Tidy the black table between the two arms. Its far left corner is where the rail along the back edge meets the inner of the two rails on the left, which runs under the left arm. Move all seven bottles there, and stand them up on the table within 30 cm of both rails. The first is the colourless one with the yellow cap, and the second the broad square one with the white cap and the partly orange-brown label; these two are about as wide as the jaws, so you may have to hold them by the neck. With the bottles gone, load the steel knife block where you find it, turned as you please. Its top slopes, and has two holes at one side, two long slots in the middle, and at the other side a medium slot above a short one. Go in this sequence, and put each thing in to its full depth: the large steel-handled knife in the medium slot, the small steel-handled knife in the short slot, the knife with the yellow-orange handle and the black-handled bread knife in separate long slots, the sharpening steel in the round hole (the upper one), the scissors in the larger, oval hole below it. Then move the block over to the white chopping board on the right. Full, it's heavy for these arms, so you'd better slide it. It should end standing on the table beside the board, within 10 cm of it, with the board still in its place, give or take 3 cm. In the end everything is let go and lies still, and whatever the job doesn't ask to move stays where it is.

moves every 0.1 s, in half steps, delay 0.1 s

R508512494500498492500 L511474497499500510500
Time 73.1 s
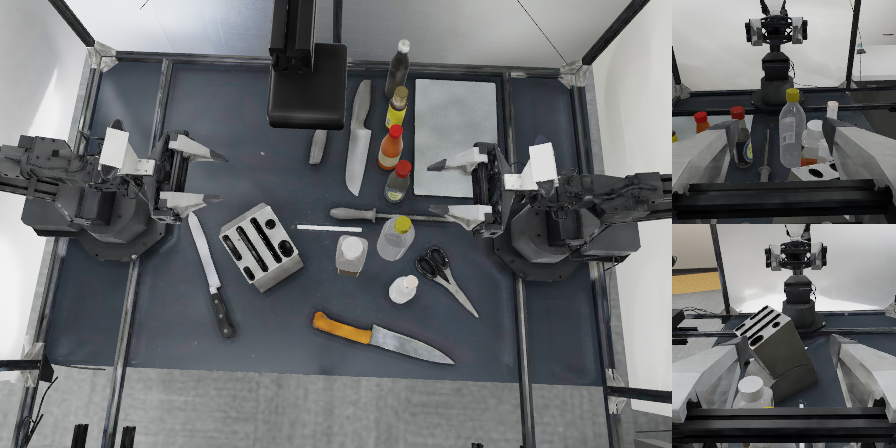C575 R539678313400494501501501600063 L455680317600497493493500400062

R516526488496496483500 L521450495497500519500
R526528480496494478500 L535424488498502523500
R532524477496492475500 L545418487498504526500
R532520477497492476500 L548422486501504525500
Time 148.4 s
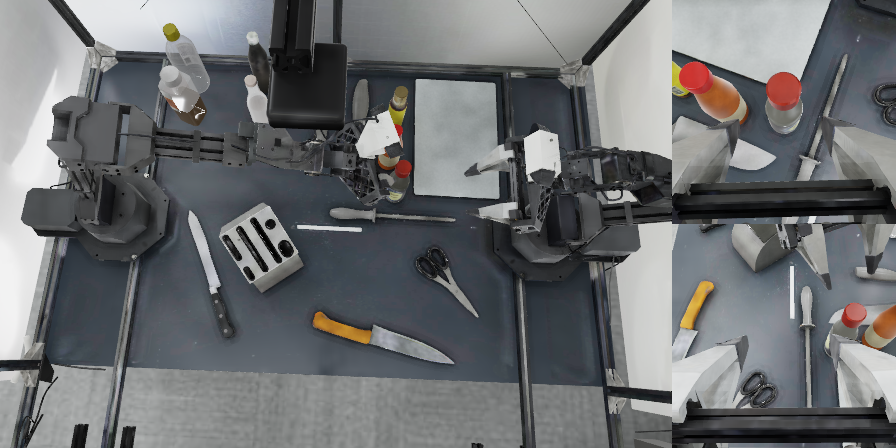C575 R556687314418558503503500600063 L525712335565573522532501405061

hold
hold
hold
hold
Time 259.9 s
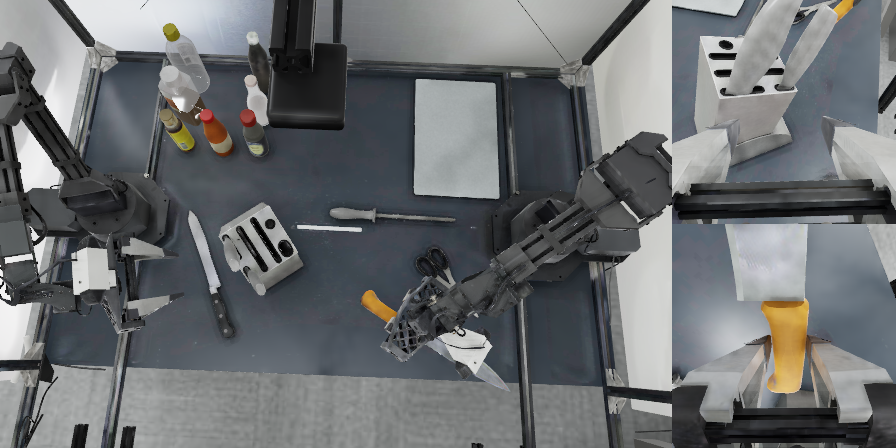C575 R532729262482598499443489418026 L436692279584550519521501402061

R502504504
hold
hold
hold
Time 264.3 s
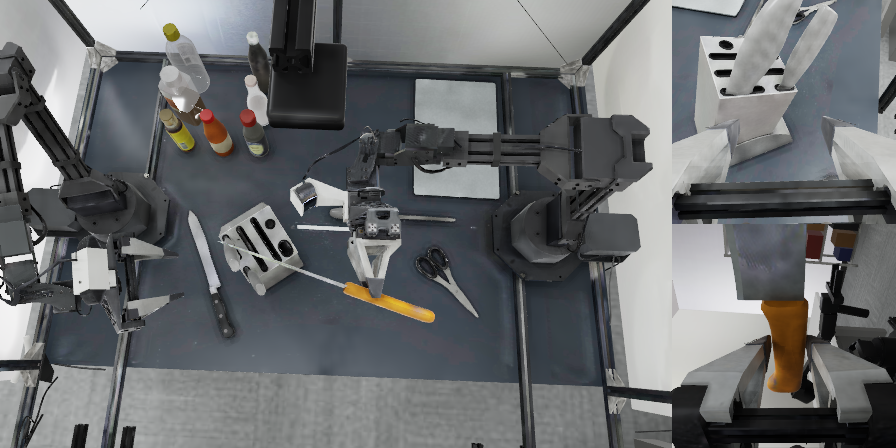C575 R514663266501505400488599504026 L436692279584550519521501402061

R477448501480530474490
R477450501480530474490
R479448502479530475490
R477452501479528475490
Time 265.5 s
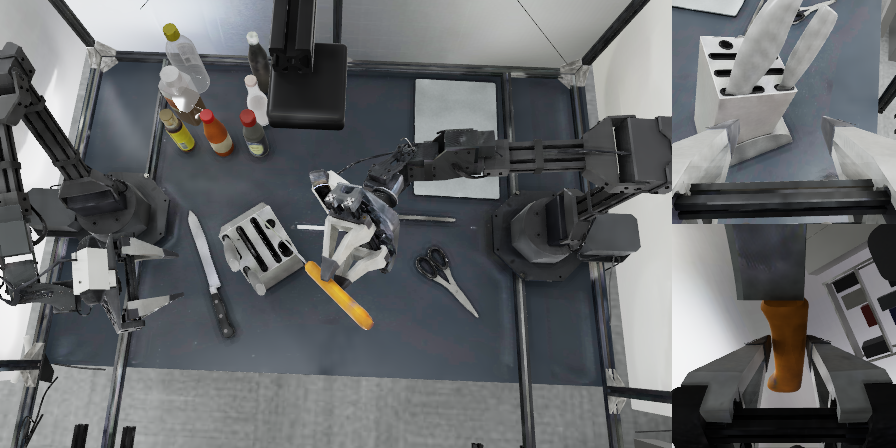C575 R498648268448481417539581457026 L436692279584550519521501402061

R471502493463512475490
R470508491462510473490
R468510490463510475490
R466514490462510473490
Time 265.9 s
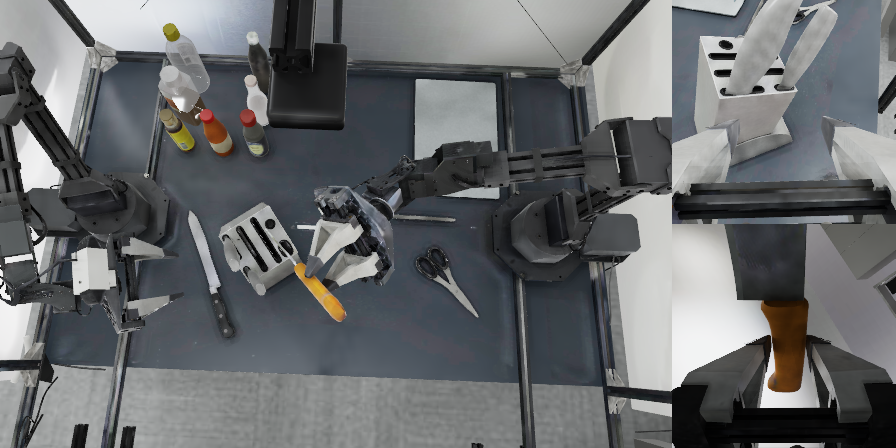C575 R493649269437473427546563437026 L436692279584550519521501402061

R469518493468508476490
R476520491474506481490
R483518492485504489490
R488516495493500496490
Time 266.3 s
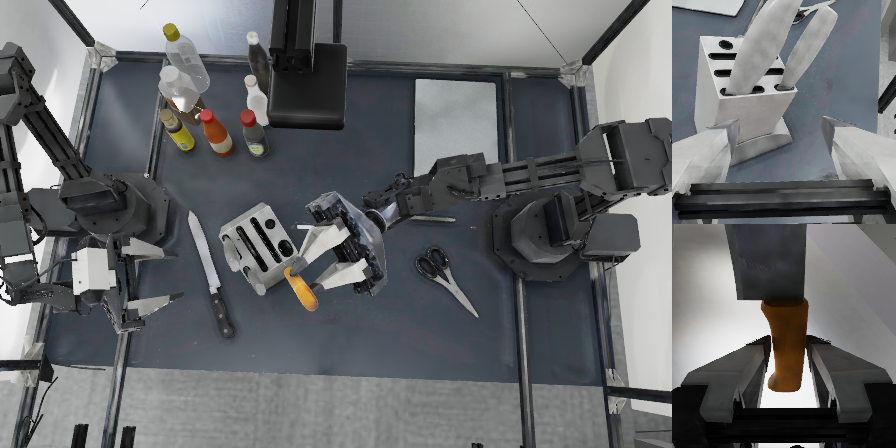C575 R489651269430470436549545425026 L436692279584550519521501402061

R493516493
R494518495
R493518499
R493518502500500500490
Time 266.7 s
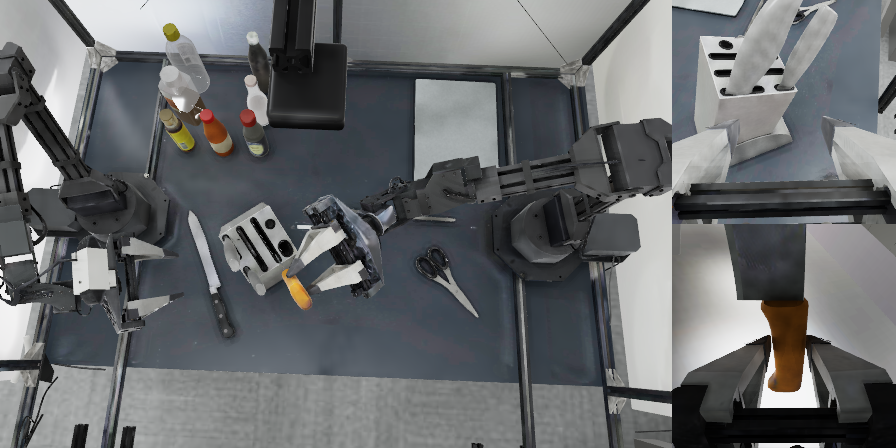C575 R488654269429470437550541424026 L436692279584550519521501402061

R496514502
R496508502
R496506499
R496504499
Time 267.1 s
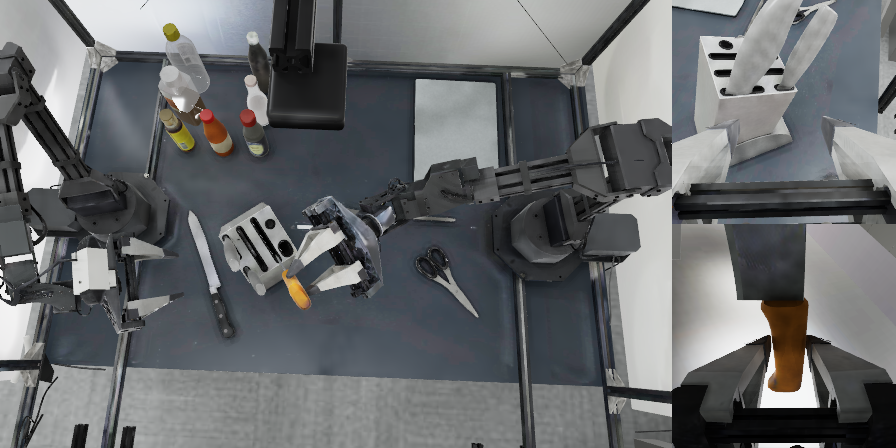C575 R487655269428471437550541424026 L436692279584550519521501402061

R497504497
R497502497
hold
hold
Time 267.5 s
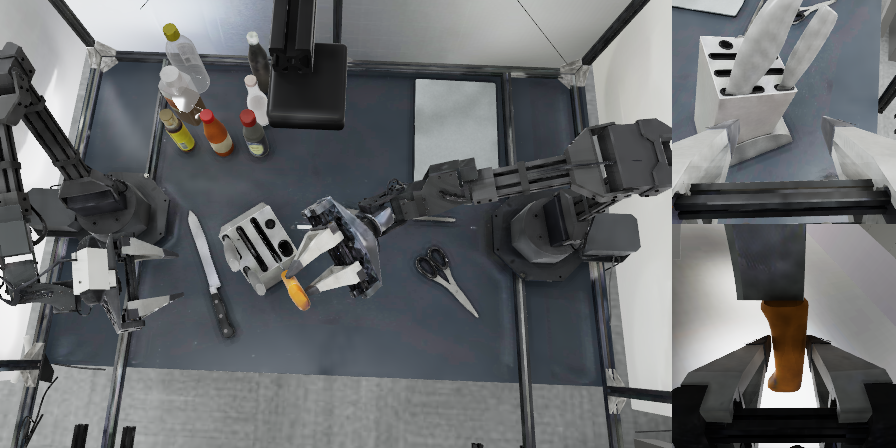C575 R487656269428471437550541424026 L436692279584550519521501402061

hold
hold
hold
R500494500
R501494499
R501496499
R501496499
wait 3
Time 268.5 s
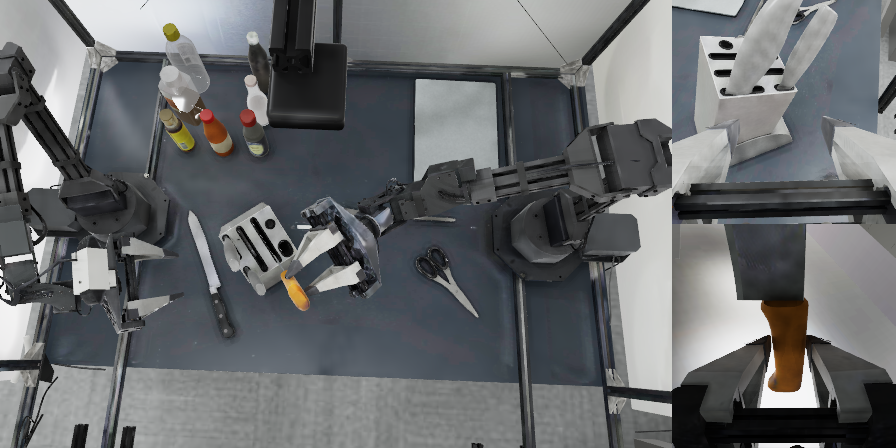C575 R487656269429470437550541424026 L436692279584550519521501402061

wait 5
R502502504
R502506510500500503490
R503508508
R499516510
R496526510
R496530507
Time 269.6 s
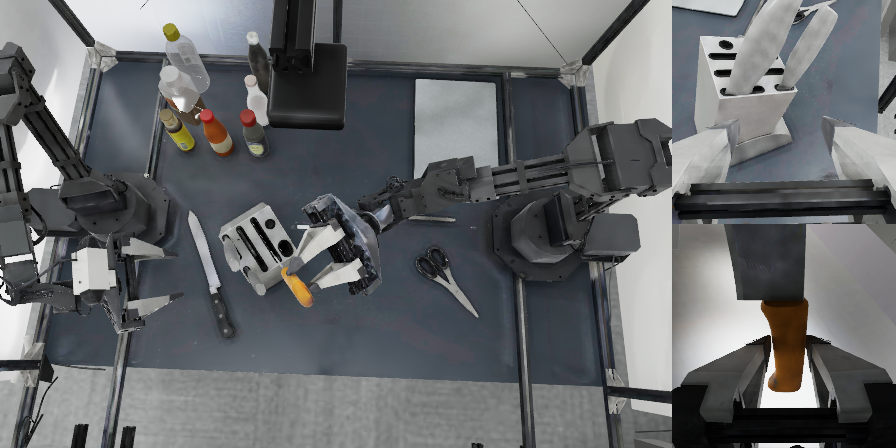C575 R487655270430468436549543424026 L436692279584550519521501402061

R496532507
R495534506
R496532507
R495532506
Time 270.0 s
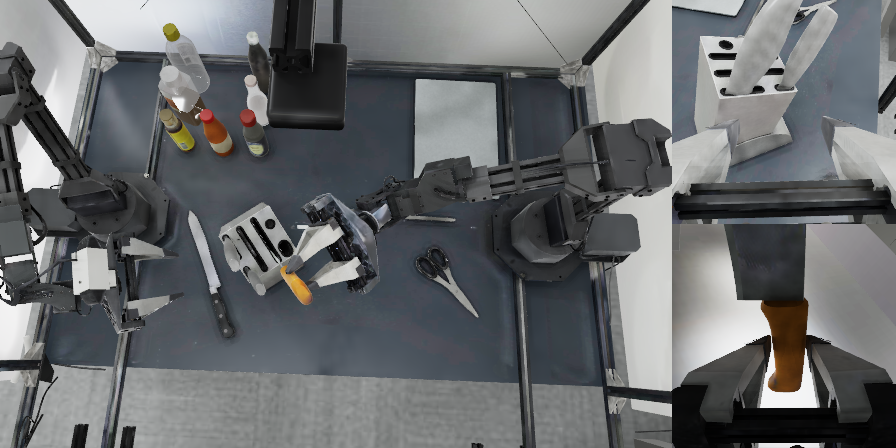C575 R487657271430468436549543424026 L436692279584550519521501402061

R495534509
R496530507
R496530507
R497532506
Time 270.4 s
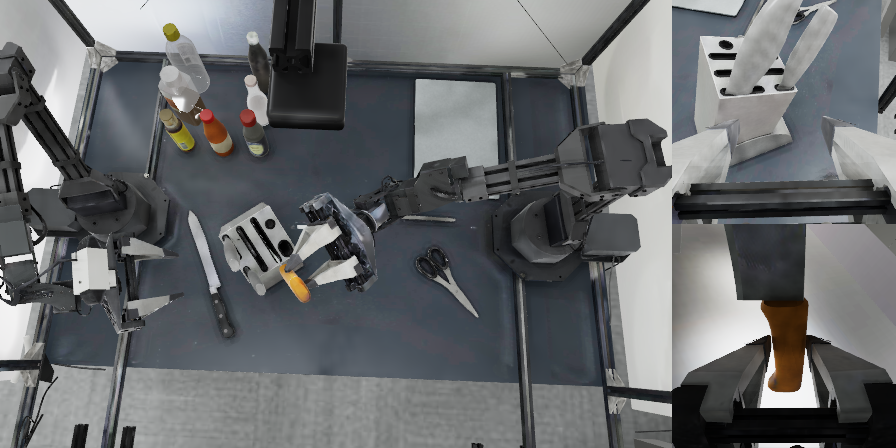C575 R486659272430468436549543424026 L436692279584550519521501402061

R496534507
R495534509
R496528507
R499524504
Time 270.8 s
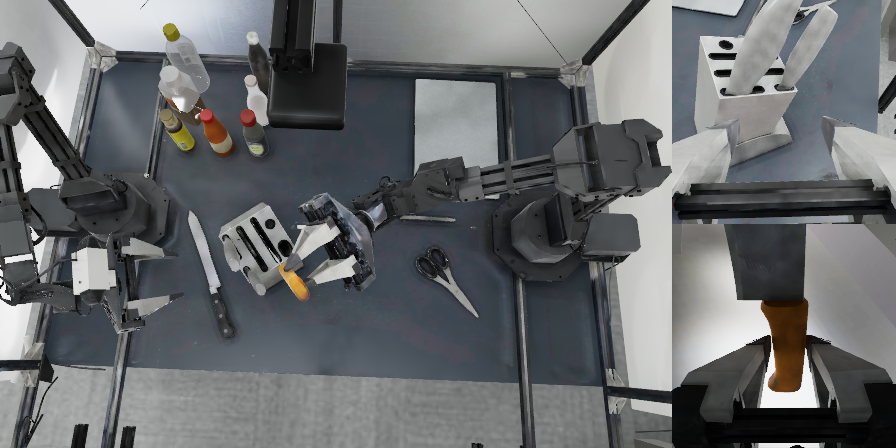C575 R486661272430468436549543424026 L436692279584550519521501402061

R497522506
R497524506
R497524503
R497524506
R496524504501500493490
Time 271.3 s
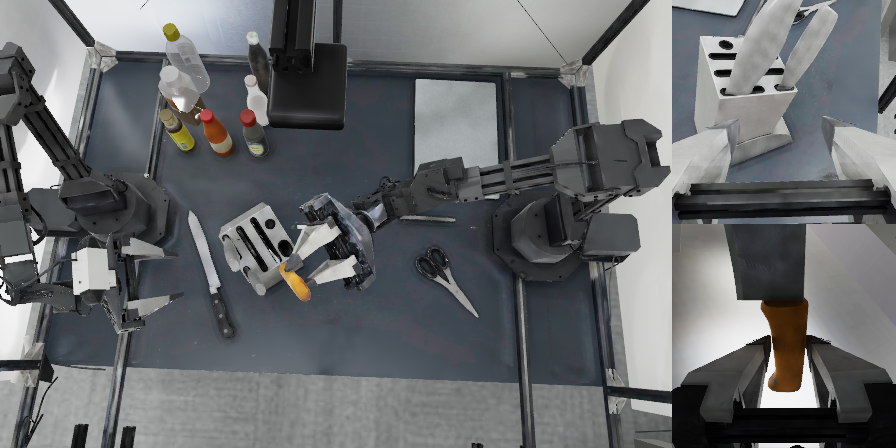C575 R486661272430467436549543424026 L436692279584550519521501402061

R500500500500500500490
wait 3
R503500500
R507502498
R510500498
R513500495
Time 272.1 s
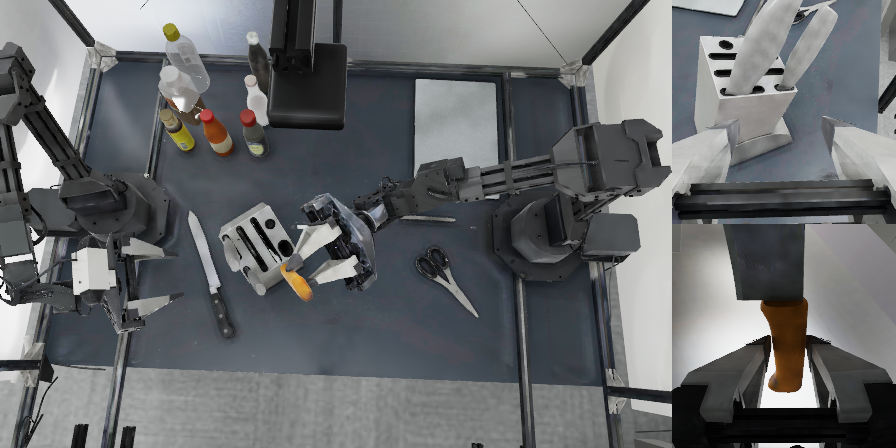C575 R487661272430467436549543424026 L436692279584550519521501402061

R511500497
R511498497
R510502498
R508498497
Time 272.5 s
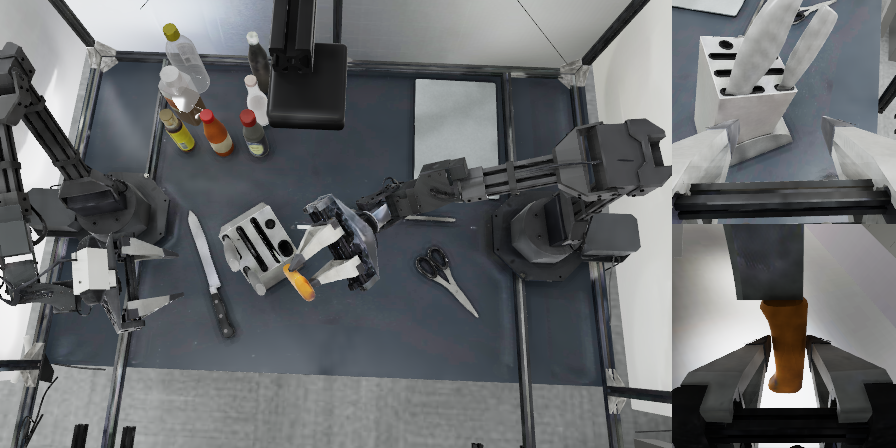C575 R487663272429469437549542424026 L436692279584550519521501402061

R507498498
R503502500
R501504501
R501504501
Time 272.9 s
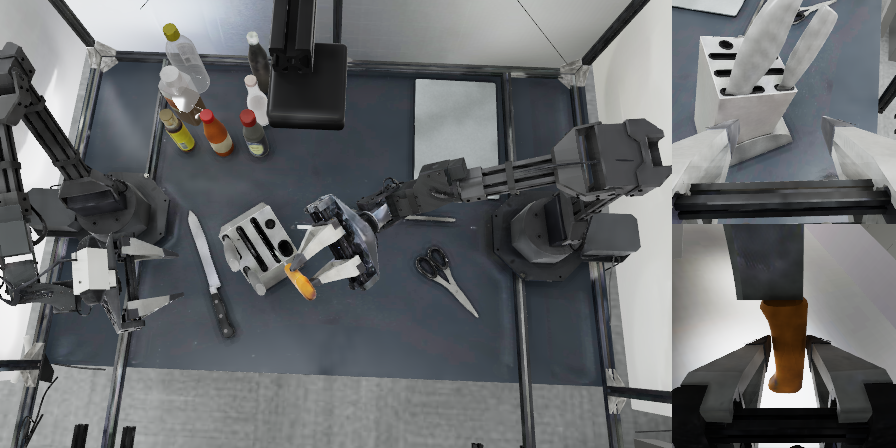C575 R487665273429468437549543424026 L436692279584550519521501402061

R501500501
R503494497
R504492496
R505492494
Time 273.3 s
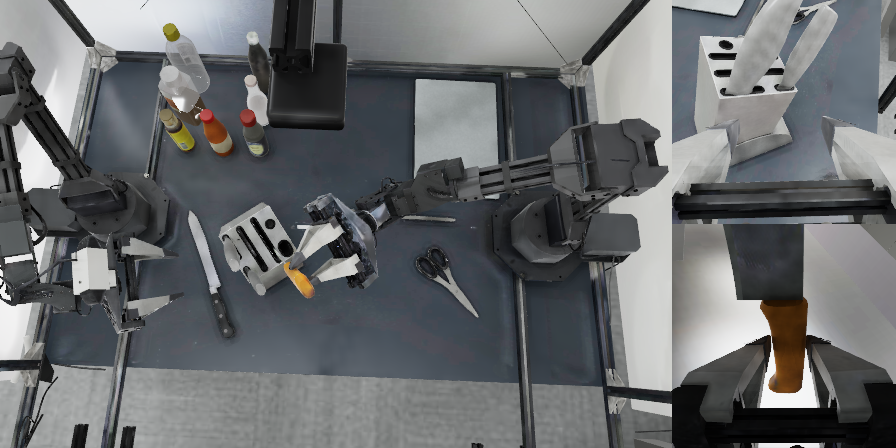C575 R487666274429468437549543424026 L436692279584550519521501402061

R505492494
R504492496
R503492497
R503494497
R503494497
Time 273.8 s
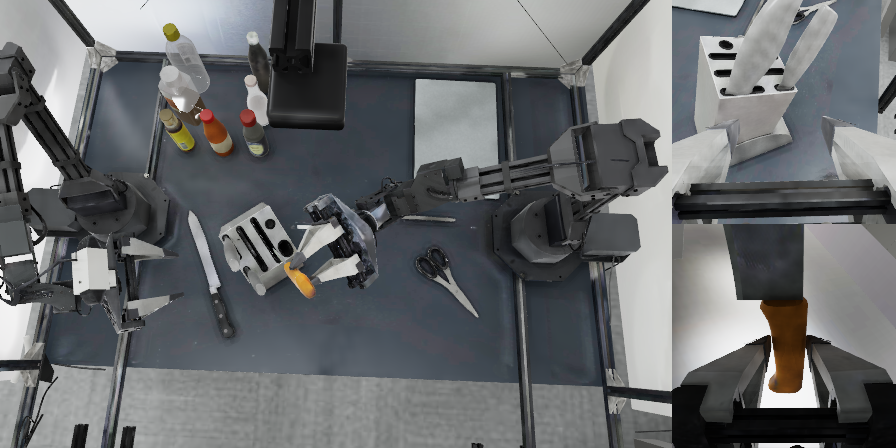C575 R487666274430468436549543424026 L436692279584550519521501402061

R501496499
R501496499
R503496497
R501496499
R501496499
R501496499
R501496499
hold
R501496499
hold
R497510503
R492522509
R485550516
R476572529
R471586538500502494490
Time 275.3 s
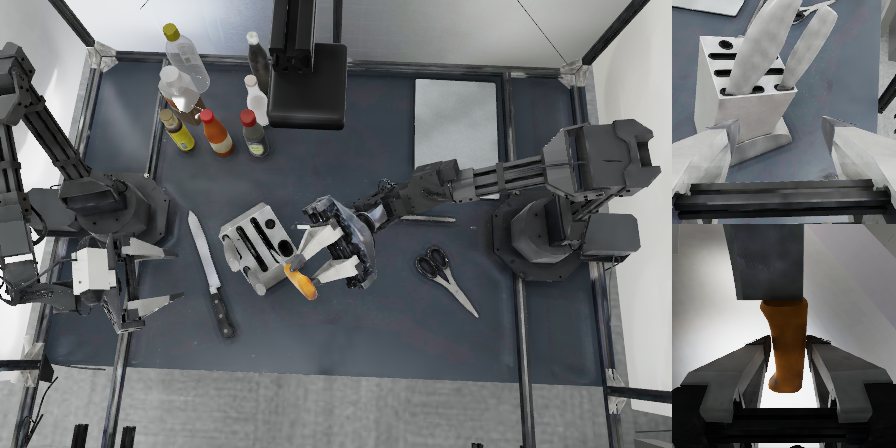C575 R487669274431466435549544425027 L436692279584550519521501402061

R471590541498502493490
R480564528
R480564528
R479570529
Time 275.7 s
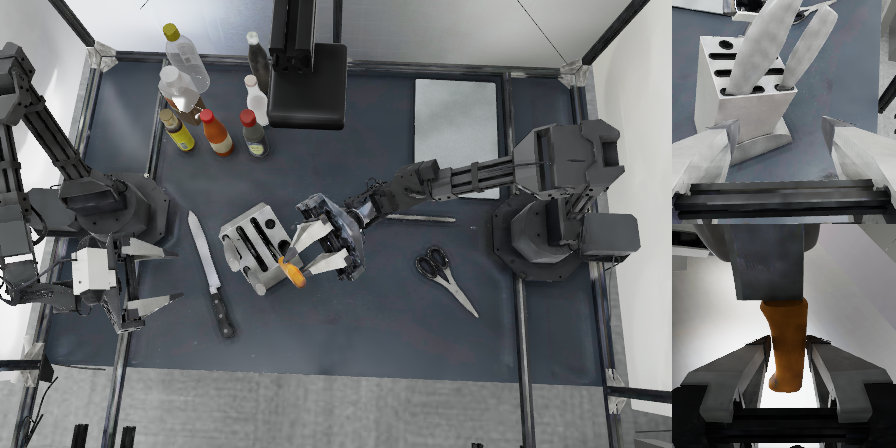C575 R483681279430467436550543424027 L436692279584550519521501402061

R481556524
R480554528
R480552528
R483550525
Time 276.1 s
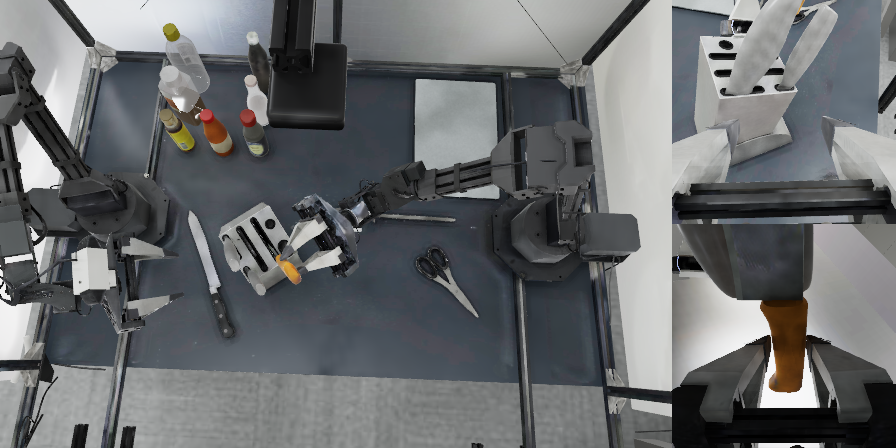C575 R480690282430468436550542424027 L436692279584550519521501402061

R486542525500500497490
R487540523
R488530519
R489528517
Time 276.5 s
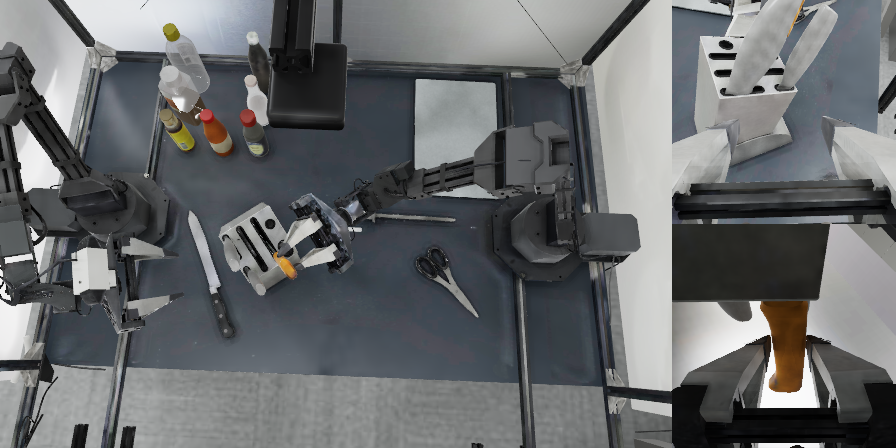C575 R478697284430469435551542425027 L436692279584550519521501402061

R492524515
R492524515
R494518513
R494516513
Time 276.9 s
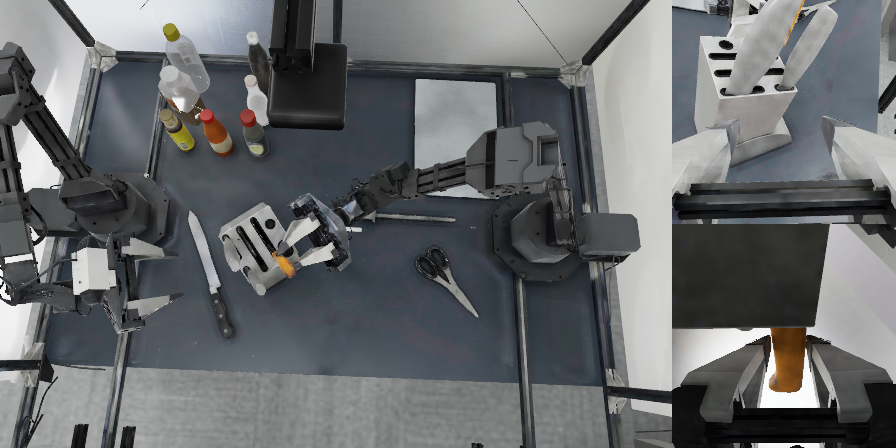C575 R478700286430469435551541425027 L436692279584550519521501402061

R492518515
R494520516
R495516514
R496510513
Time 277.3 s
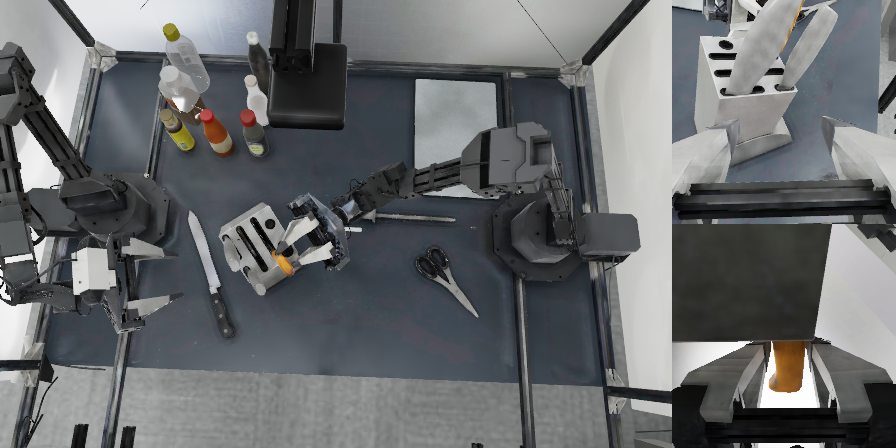C575 R477702286430469435551541425027 L436692279584550519521501402061

R498506509
R498506509
R496506507
R498506509
R498502509
R499502504
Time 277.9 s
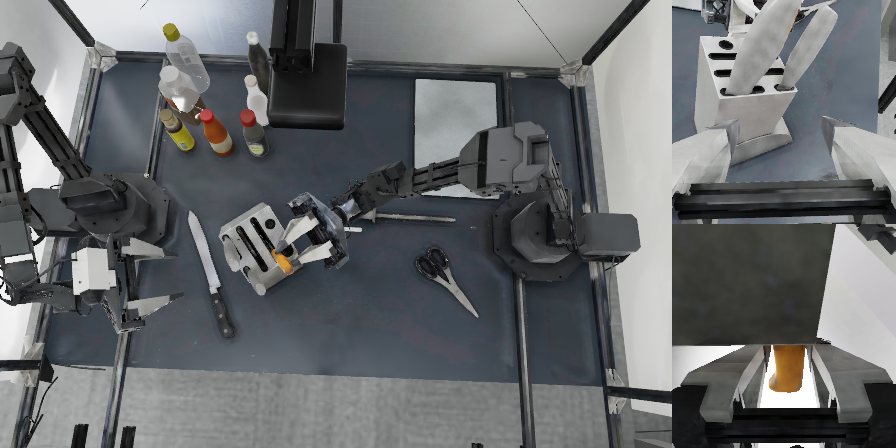C575 R477703287430469436551541425027 L436692279584550519521501402061

R499502504
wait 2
R499502501500500500514 L501508496503508506500
R500502503500500500512 L502518489506514514500
R500500503500500500510 L506532484511522521493
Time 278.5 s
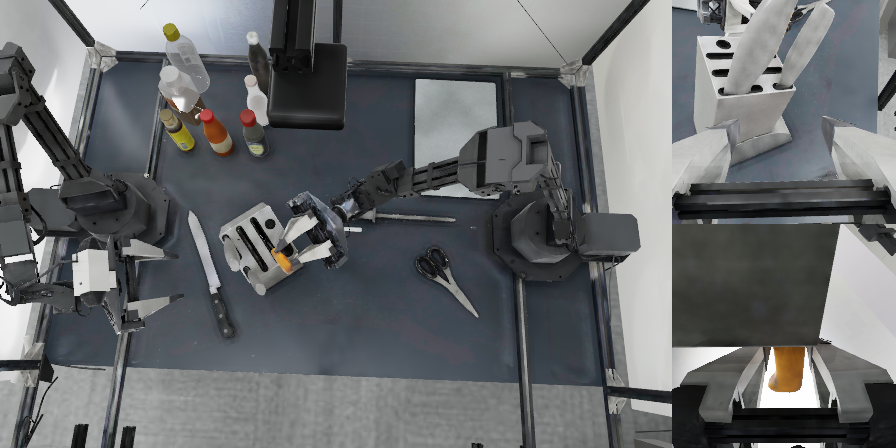C575 R476704288430469436551542425032 L436693278584552517518503402061

R501502496 L508540483514524526493
R519510509 L509542481514526529490
R537520528 L508546480514528529494
R547520543504500501500 L509544476514528529492
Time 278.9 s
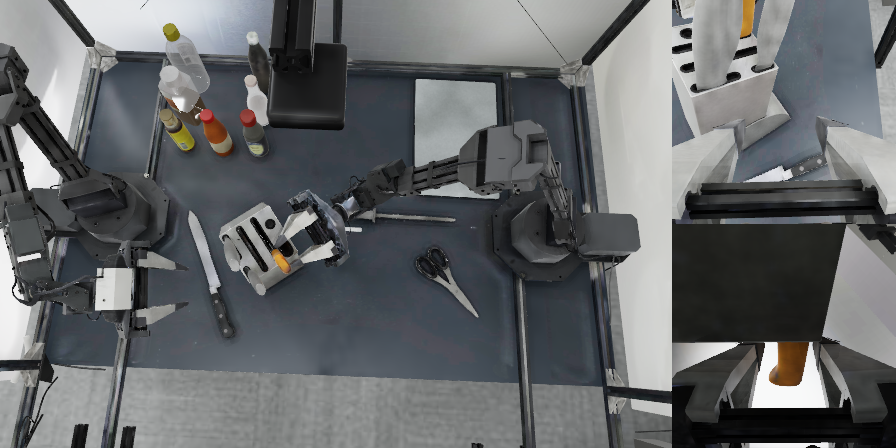C575 R477703288430468436551542425037 L437698275578562511503513401053

R549514550509498505500 L509546476513528531495
R530490533519492515500 L509542476513528531500
R511470515525488523500 L510542474511528529500
R496452504531486528500 L507542471511528529500
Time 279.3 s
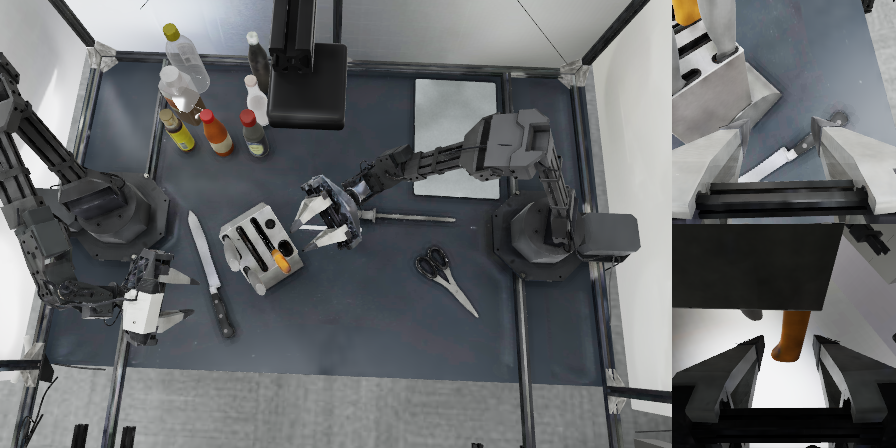C575 R483707297433470432550549429037 L438708271565576504478524405046

R492446500533486530500 L507540471510526528500
R490446502534486531500 L507540471508526529500
R490448505535488532500 L509540473510526531500
R492454506534488534500 L509540473510526531500
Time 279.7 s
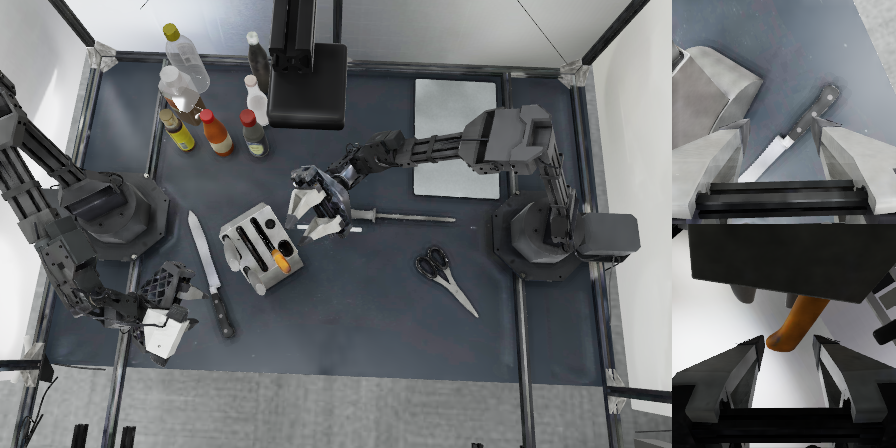C575 R482700297445474421547569445037 L439716267550586502457527414046

R493458505534486534500 L509540473510526528500
R494466503533486532500 L507538471508526529500
R494478503533488532500 L507534471508526529500
R494486503530488533500 L510532474508526529500
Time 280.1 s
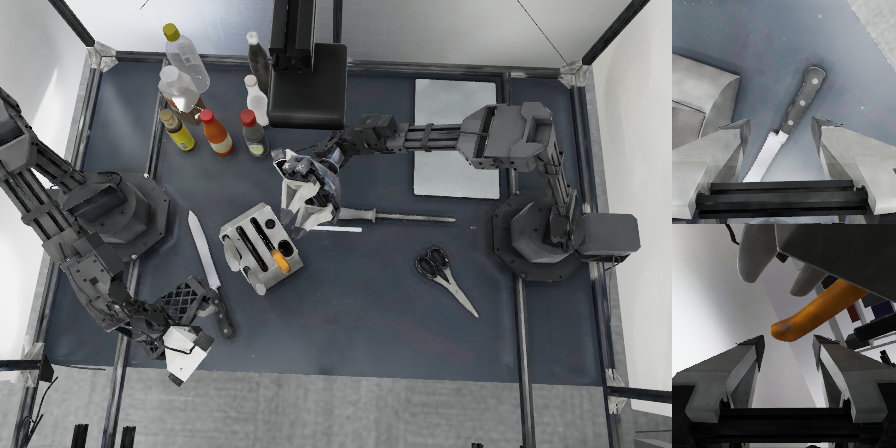C575 R481694298457481412535587464037 L440724264534594503436525427046

R493490505530488533500 L510530477510524531500
R495490506530488533500 L510524477511524529500
R494490503531488534500 L509522478510524531500
R496490502530488533500 L510518480510524531500
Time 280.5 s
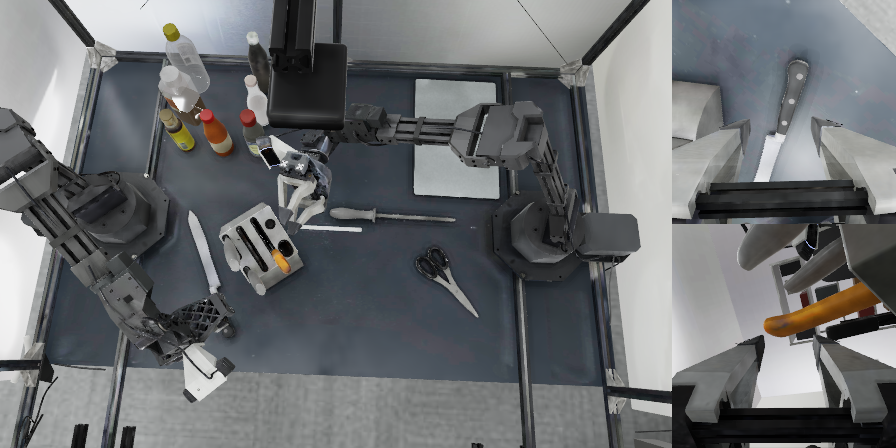C575 R480693299467490406519597483037 L441731260516598508420517442046

R494490503530488533500 L510516480508524529500
R493492505530490533500 L511514483510524528500
R495490506531490534500 L509516481510524528500
R494490503528490531500 L508526488505516521500
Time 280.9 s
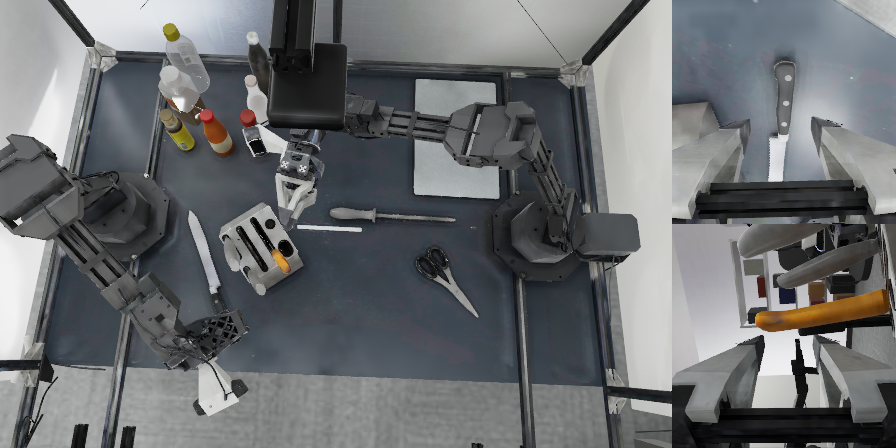C575 R479692299474501403503600500037 L442735258501599514410507457046

R496490504525492529500 L505536494502508513500
R494492503519492523500 L503534500497502506500
R494490503522492526500 L501516496
R493490502525490529500
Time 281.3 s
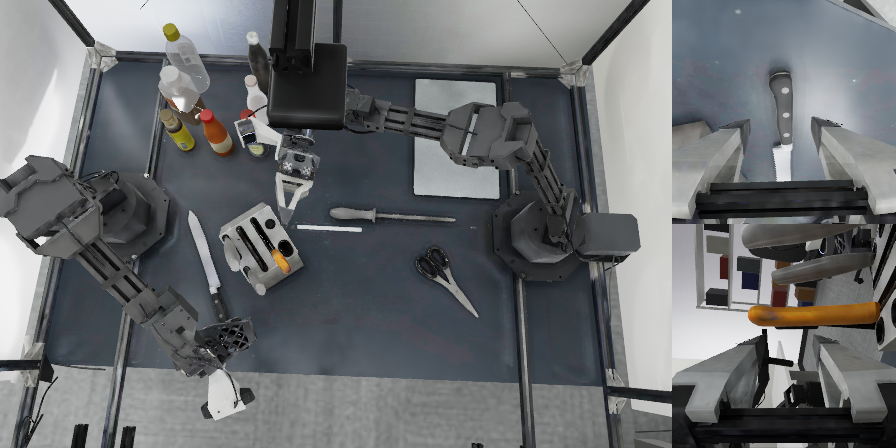C575 R479691300479512403486598515037 L443742258493598519406500465046

R493490502528488531500
R494488500530488533500 L496498502
R494488497530488535500 L496496502
R493488493530488535500 L499496501
